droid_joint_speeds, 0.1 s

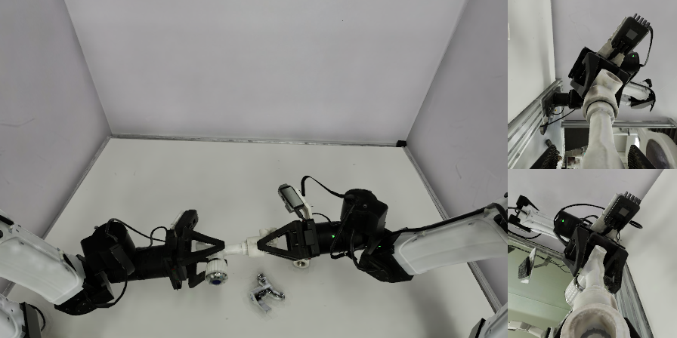R joints 48 94 33 55 -49 57, 165 -19 201, -14 99 -6, 49 1 -87, 38. L joints -54 88 14 77 27 -93, 149 62 190, 16 -99 3, 1 4 100, 54. Camera -165 -2 682, 75 1 -66, 3 -100 2

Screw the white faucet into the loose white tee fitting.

[0.00, 0.00, 0.00, 0.00, 0.00, 0.00, 1.00, 0.00, -0.03, 0.00, -0.08, 0.00, 0.03, 0.43]
